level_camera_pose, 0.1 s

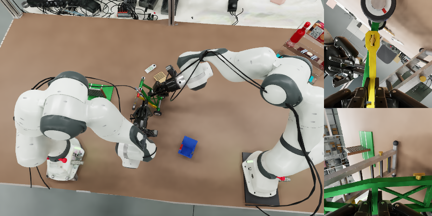R -55 1029 519, -87 46 -21, 48 87 -11, 11. L -85 1032 470, 18 1 98, -78 61 13, 11. Camera 1162, 1 92 39, 100 -1 0
R486757380413546479548587489011 L479758367518501598422561513011

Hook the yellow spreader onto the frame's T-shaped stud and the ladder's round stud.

R486757380413545479548587489000 L476760368517501599433573511000
